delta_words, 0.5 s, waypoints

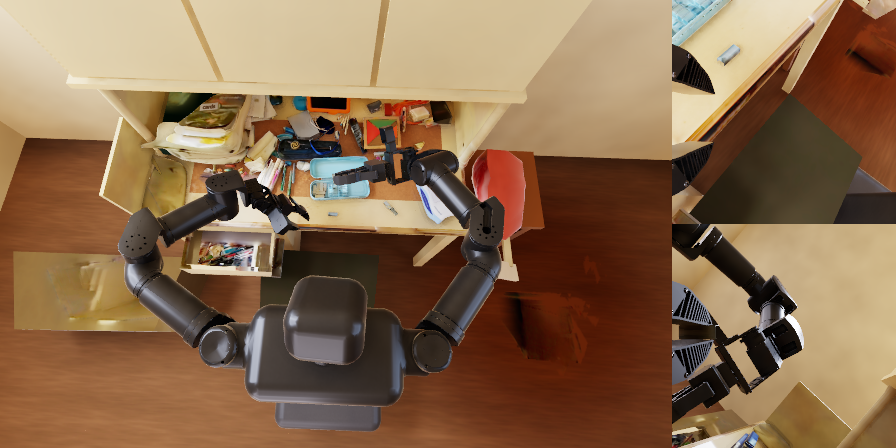R 6 953 445, -96 -8 -28, -24 76 60, 11. L -119 1159 379, 50 86 -8, -74 37 -56, 41. Camera 1231, 0 95 30, 100 0 0

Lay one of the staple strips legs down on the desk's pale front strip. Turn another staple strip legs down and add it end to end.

R down 1 tipaway 0 close 9 L left 104 down 27 away 57 tipaway 6 cw 5 tipleft 30 open 1
